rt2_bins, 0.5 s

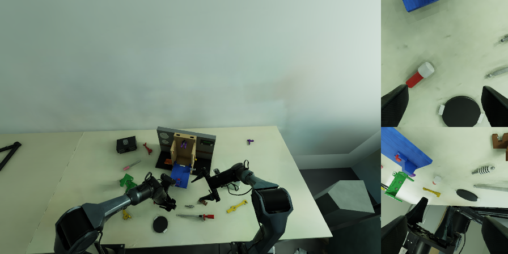R 253 -98 120, -13 82 -55, -82 -41 -41, 82. L 216 72 83, 8 -7 -99, -57 -82 1, 83. Camera -54 -41 936, 66 -3 -75, -3 -100 1

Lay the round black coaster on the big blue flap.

0 128 128 128 128 128 128 41 99 130 119 152 147 61 43
